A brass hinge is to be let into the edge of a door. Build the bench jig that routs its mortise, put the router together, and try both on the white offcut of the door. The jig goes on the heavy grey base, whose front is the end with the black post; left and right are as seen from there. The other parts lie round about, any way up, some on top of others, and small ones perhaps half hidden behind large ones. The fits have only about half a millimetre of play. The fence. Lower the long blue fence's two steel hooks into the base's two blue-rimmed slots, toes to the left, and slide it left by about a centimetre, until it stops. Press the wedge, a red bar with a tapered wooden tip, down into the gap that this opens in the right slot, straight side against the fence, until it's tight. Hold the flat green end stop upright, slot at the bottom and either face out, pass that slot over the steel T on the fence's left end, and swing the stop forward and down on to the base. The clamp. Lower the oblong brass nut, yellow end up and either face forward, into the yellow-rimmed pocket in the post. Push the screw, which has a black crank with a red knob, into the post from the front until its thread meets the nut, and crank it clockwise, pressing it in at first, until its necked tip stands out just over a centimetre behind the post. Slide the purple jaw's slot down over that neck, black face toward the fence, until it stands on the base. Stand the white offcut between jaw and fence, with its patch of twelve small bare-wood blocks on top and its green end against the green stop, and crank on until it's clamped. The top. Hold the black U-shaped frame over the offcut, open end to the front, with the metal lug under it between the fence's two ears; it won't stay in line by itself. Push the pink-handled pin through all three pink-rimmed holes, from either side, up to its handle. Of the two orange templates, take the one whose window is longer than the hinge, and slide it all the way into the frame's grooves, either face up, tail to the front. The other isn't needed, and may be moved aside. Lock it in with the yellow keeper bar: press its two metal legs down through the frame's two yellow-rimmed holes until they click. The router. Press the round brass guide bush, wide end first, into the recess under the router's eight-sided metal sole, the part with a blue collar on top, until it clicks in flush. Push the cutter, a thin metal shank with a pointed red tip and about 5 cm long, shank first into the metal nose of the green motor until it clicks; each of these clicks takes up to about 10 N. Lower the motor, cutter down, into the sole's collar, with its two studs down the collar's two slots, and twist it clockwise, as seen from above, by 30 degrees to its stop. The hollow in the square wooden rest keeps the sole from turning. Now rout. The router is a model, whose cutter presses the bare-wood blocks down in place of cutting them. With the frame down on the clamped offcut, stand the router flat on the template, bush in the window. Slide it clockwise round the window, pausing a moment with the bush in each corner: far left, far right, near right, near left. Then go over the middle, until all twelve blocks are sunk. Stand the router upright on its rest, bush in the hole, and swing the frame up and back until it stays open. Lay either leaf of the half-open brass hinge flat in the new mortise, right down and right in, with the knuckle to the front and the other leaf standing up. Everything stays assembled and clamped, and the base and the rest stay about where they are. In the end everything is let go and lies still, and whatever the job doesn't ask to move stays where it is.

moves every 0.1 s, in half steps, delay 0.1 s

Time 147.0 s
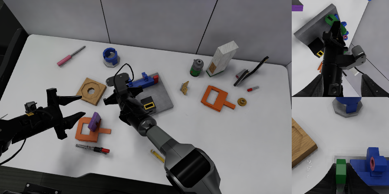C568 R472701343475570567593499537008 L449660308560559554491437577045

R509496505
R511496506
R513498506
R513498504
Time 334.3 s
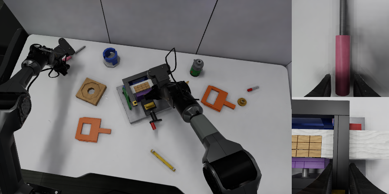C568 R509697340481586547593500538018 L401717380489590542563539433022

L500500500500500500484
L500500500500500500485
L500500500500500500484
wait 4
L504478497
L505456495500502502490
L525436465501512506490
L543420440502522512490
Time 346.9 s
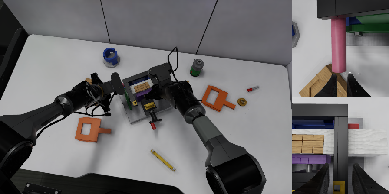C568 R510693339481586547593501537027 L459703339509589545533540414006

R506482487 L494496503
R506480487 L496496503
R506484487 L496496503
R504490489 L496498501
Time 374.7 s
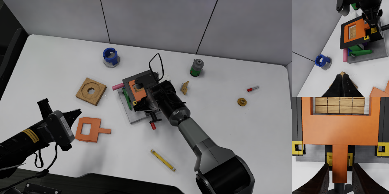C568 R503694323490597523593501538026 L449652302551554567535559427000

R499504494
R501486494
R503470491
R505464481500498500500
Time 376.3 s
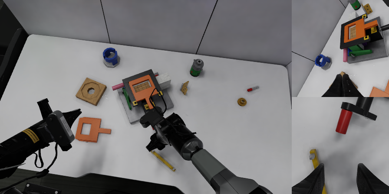C568 R513700291498600510578495563038 L449652302551554567535559427000

R518532428495480497500
R514522449498486498500
R511518460498488498500
R510514462498490498500
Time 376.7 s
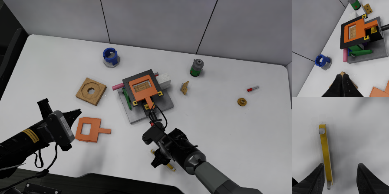C568 R517705281500600506572496570038 L449652302551554567535559427000

R510516462498490498500
R510514466498492498500
R509512472500492500500
R506508477500494500500
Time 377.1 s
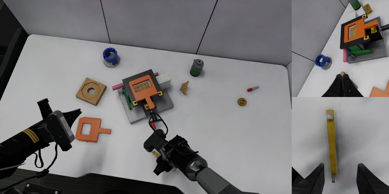C568 R518707275501600504569496573038 L449652302551554567535559427000

R505508479500494500500
R505508479
R507508479500494500500
R507508481500494500500
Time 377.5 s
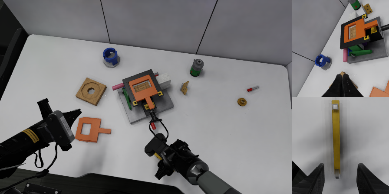C568 R519708272502600503567497574038 L449652302551554567535559427000

R504506487
R503504491
R501502494
R501502494
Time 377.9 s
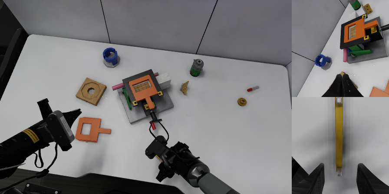C568 R520709271502600503566497575038 L449652302551554567535559427000

R501500494
R501502494
R501502496
hold
hold
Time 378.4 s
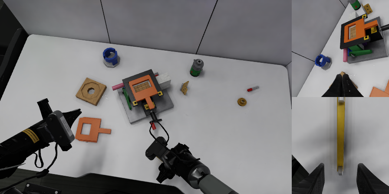C568 R520709270501600503566497575038 L449652302551554567535559427000

hold
hold
R500516502
R500530502
R500532502
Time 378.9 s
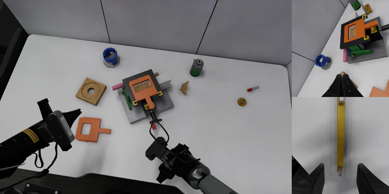C568 R520709271501600504566497575038 L449652302551554567535558427000

R504536499
R504532501
R506532501
R506528501
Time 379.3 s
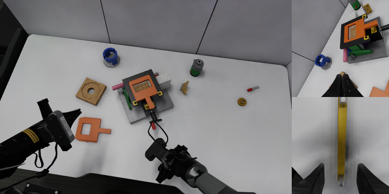C568 R519714271500600504565497576038 L449652302551554567535559427000

R506524499
R506522499
R506524499
R506522499
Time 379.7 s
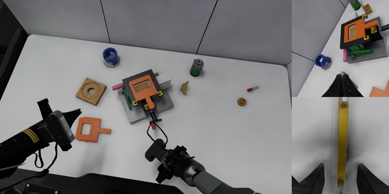C568 R519717271500600504565497576038 L449652302551554567535558427000

R506518499
R506514499
R506512499
R506510499
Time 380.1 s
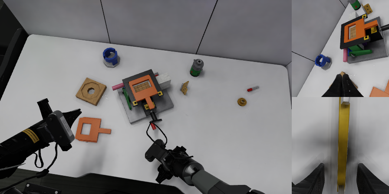C568 R519718271500600504564497576038 L449652302551554567535558427000

R508510499
R508508499
R508508499
R506506499
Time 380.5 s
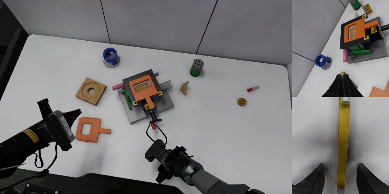C568 R519719271500600504564497577038 L449652302551554567535558427000

R504504499
hold
R502502500498500498462
R502502500498500498462
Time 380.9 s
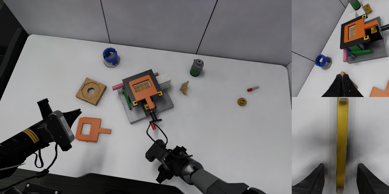C568 R520719271501600504565497576031 L449652302551554567535558427000

R500500500498500500477
R500500500498500500491
R500500500500500500492
R500500500500500500492
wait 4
R496478503
R496456503502498502492
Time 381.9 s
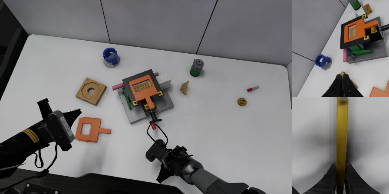C568 R520719271501600503565497576010 L449652302551554567535558427000

R482440511512490510492
R467432522524480520492
R458434527531474525492 L511502494488496490534
R454438528535472529492 L523502490476494478534
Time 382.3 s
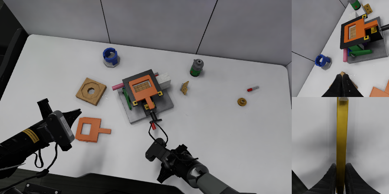C568 R518712272497600508561495579010 L449652302551554567536558427005

R456440526537472526492 L532502486465490471524
R455436524539472526492 L540500483460492468505
R457432523540472524492 L542500483458490469500
R459428521542472523492 L543502481459492470500
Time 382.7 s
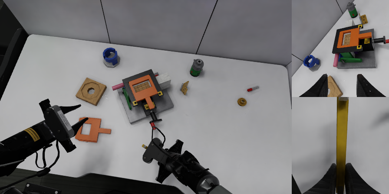C568 R512703277482595524549487586010 L453651300556555562548540422034

R463426520544472523492 L545500478457492471500
R465422518544474523492 L547500476457492471500
R466418516546476521492 L547498476455492471500
R470416515548476520492 L546496474455494473500
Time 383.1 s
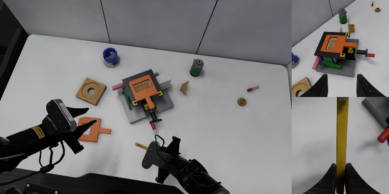C568 R508693280467585540538473588010 L460650297562557553558513419034

R474412513548478518492 L548494474455494473500
R478410512551478516492 L548492472453496475500
R481408507549482516492 L548492472453496475500
R483406505551482516492 L550490469453496475500
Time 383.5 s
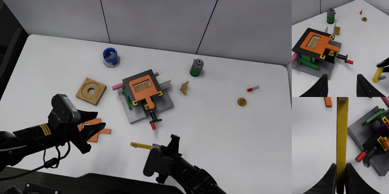C568 R504682282455571554531455584010 L467649294569559543561484423034

R486402500553482515492 L549486467453496475500
R489400498555484513492 L549484467452496478500
R495398495555486513492 L549482467452498478500
R499398492555490513492 L549482465452498478500
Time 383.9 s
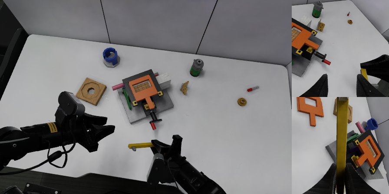C568 R503669282446552566527436572010 L474647290576557531560457433034

R505398491555492513492 L549480465452500480500
R510398488555494511492 L547478464452500480500
R516398485555496511492 L547476464450502480500
R519398481555498511492 L546474462450502480500
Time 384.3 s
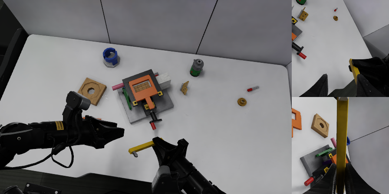C568 R504655281440530574526420554009 L481643285582554520555434449034

R525400478555500513492 L546472462450504482500
R530400475555502513492 L544470462450504482500
R533404470553504513492 L542468462451504484500
R533410470548506510492 L538470463455506485500
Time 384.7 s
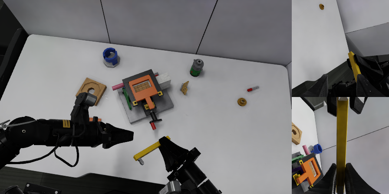C568 R508641278439506579529409530009 L488638280588548507548417470034

R528430475538504510492 L531476468466506490500
R520454485524504508492 L530476471468508489500
R510470488513500508492 L528476471468508491500
R507478491509500505492 L526476471468508491500
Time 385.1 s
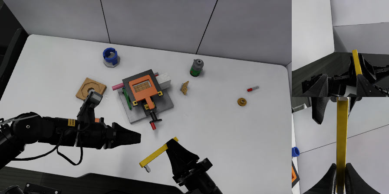C568 R511633276441492580532406513009 L492634277591542499541410487034

R505482491505500507492 L518484477477508494500
R505482493505500505492 L517488479481508495500
R505482493505500505492 L515488481483508497500
R503486493505500505492 L515488481483508497500
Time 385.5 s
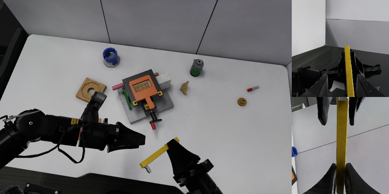C568 R512632275441490580532406512009 L495631275592537493537407499034

R502490498 L515486481483508495500
R502494498 L515488481483508495500
L515488479483508495500
L513490482487508496500
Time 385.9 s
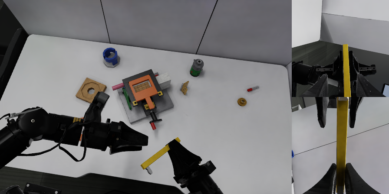C568 R512631275441487580534406510009 L497628273593534490535407507034

L510494484494506499500
L506498489496506501500
L507500491498506500500
L505502493500506500500
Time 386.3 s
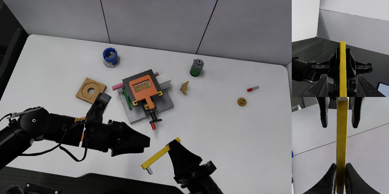C568 R512630274441487580534406510009 L497627272594533488534406510034

L505502491500506500500
L503502491
L503500493
L501498496
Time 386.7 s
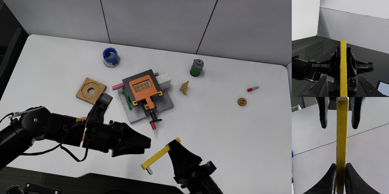C568 R512630274441487580534406510009 L498628271593533486534407510034

hold
hold
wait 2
L514502498
L526506498
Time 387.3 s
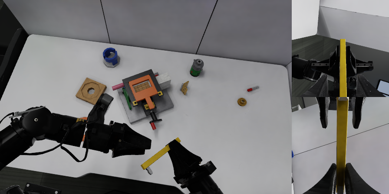C568 R512630274441487580534406510009 L498628271593533485534407510034

L524506500
L523506504
L521504507502496500500
L521504507
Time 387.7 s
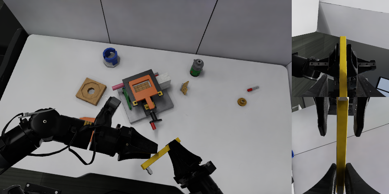C568 R512631274441487580534406510009 L502629269593533482535407509034

L521504507
L515504508
L513504508
L513504508
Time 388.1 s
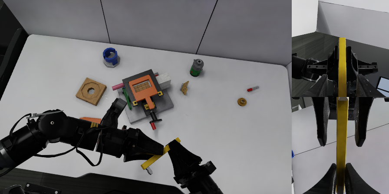C568 R512631274441487580534406510009 L505629268593533482535407509034

L513502508
L512502508
L508502509
L506502509
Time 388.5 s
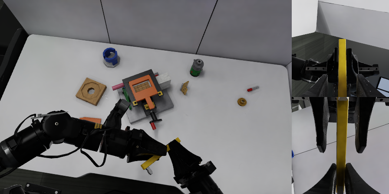C568 R512631274441487580534406510009 L507630268593533482535407509034

L504500510
L502500510
L502500510
L502500510
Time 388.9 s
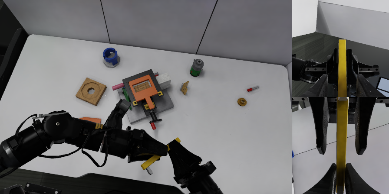C568 R512631274441487580534406510009 L507630268593533483535407509034

L501500508
L501500506
hold
hold
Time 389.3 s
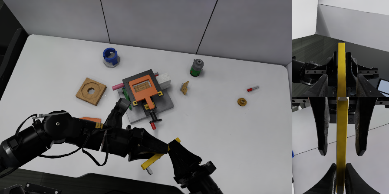C568 R512631274441487580534406510009 L507630269593533484534407509034

L500500500500500500466
L500500500500500500466
L500500500500500500481
L500500500500500500492
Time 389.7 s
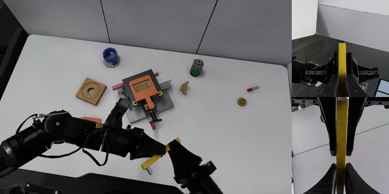C568 R512630274441487580534406510009 L507630269593533484534407509009

L500500500500500500492
L500500500500500500492
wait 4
R500502500500500500514
R500502500500500500513
R500502500500500500509
hold
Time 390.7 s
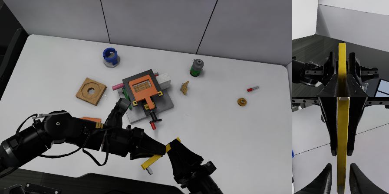C568 R512631274441487580534406510020 L507630269593533484534407509009

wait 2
R511500484
R525502469
R543508466496504503500
R552514473495508505500
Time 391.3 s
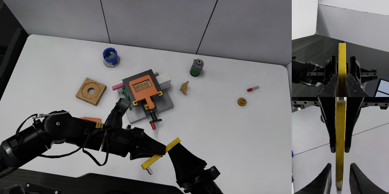C568 R515631271442486580535407509021 L507630269593533484534407509009

R560520494489514506500 L504518524517500503492
R563524514487520508500 L508536547534500507492
R567530527481526509500 L509552565544502511492
R570532533481528509500 L508558574549502514492
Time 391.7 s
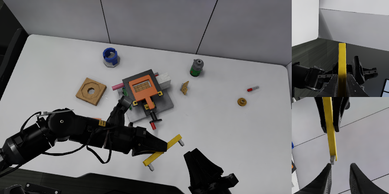C568 R525633270450487586541409510021 L508633273593535487536407500009

R558516545484522515500 L504558574551502516492
R546500557487518518500 L502556573551504516492
R529496564488506522500 L500558573551506516492
R512490547493498517500 L498538551534504510492
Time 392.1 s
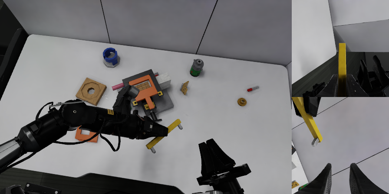C568 R535636278465493593550414512021 L510643285589545496543413475009

R500492549490490522500 L496538551534504510492
R501508553480486526500 L495542556537506514492
R506520558473484531500 L493552568545508517492
R506534546467482532500 L490558573548510520492
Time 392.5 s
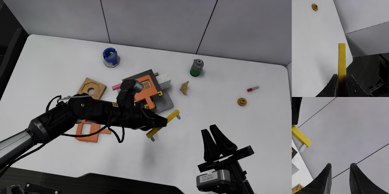C568 R537638287463497593560422521021 L510650293586551502547423457009

R504542536465482530500 L488558573548512520492
R509544527462484529500 L488558571546514521492
R510546523462486529500 L486556571546514521492
R513546514462488529500 L481556570546514523492
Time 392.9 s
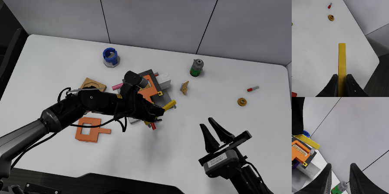C568 R538645292455509589569440541021 L509660305581558510550442436009

R516548510462490527500 L479556570544514523492
R511530506475494518500 L477556569545516525492
R507514505487496508500 L477556569543518525492
R505500505 L475556567543520525492
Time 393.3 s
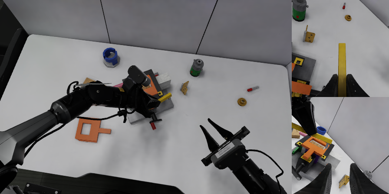C568 R540654293449519584573459554021 L506669316574565517549465420009

R505496507 L474552563539518524492
R505496507 L479536546529514517492
R505496505 L482530538523510514492
R505498503 L483530531520510513492
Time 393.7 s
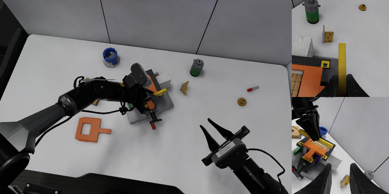C568 R540653294448519583573460555021 L503677324569569523543487411009

L485530531518508513492
L484526527516508511492
L489522518509504507492
L492520512507502503492
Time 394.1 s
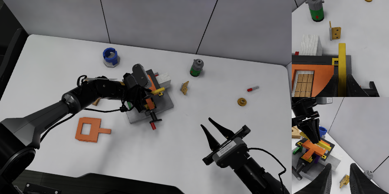C568 R540653294448519583573460555021 L501682328566571525538497408009

L493518509
L495520505
L492524501
L492524501
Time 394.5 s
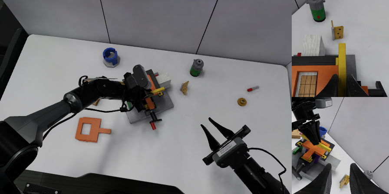C568 R540653294448519583573460555021 L501684330566570526537500407009

L492518501
L492512501
L492508499
L492508499
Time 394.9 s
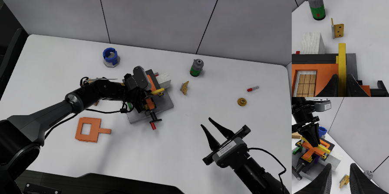C568 R540653294448519583573460555021 L502686330566570526537500407009

L492508499
L494504499
L496502499
hold
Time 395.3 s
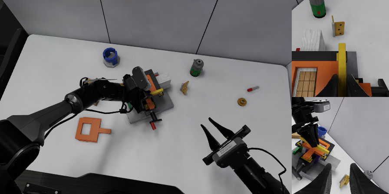C568 R540653294448519583573460555021 L501687330565571526538500407009

hold
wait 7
L500502500
L498506500502500498492
L498506500
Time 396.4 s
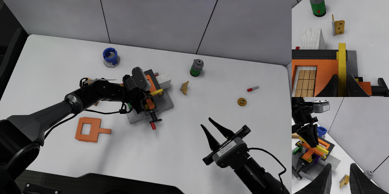C568 R540653294448519583573460555021 L500688329565571526538499408009

L498506502
L500506502
L502508500
L500512500
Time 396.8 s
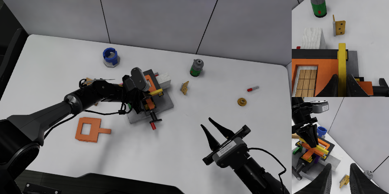C568 R540653294448519583573460555021 L500688330566570527538500408009

L500516498
L502518498
L502522498
L502524498
